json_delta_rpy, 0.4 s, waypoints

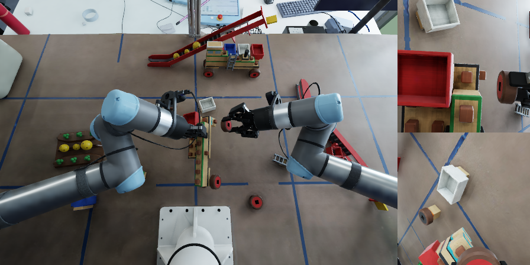R 406 -127 126, 13 73 -67, -55 -51 -66, 52. L 364 -25 130, 2 -62 -78, -11 -78 62, 32. Camera 184 -5 699, 32 -2 -95, -3 -100 1

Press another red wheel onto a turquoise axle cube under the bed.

{"right": {"position": {"x": 14.4, "y": 14.4, "z": 2.0}, "rotation": {"roll": 1.9, "pitch": -3.2, "yaw": 2.2}, "grip": 0.13}, "left": {"position": {"x": -1.0, "y": -2.4, "z": -2.6}, "rotation": {"roll": -1.2, "pitch": -1.2, "yaw": -1.4}, "grip": 0.00}}
